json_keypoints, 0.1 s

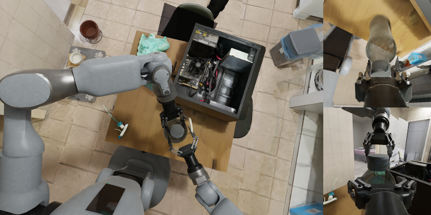R 344 -176 233, 79 60 -14, 61 -79 4, 99. L 338 -169 283, -59 -42 -69, 58 -81 0, 60. Camera 325 -105 1015, 13 3 -99, 25 -97 0
{"right": {"points": [249.6, -247.6, 249.7, 307.7, -128.4, 230.7, 380.5, -223.0, 235.0]}, "left": {"points": [409.0, -117.9, 365.5, 361.0, -201.1, 283.3, 314.7, -136.4, 283.3]}}

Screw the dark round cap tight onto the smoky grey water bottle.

{"right": {"points": [240.2, -236.7, 249.8, 315.7, -136.7, 233.9, 360.6, -201.8, 234.0]}, "left": {"points": [409.0, -117.7, 365.4, 355.5, -193.2, 283.3, 320.2, -144.1, 283.3]}}
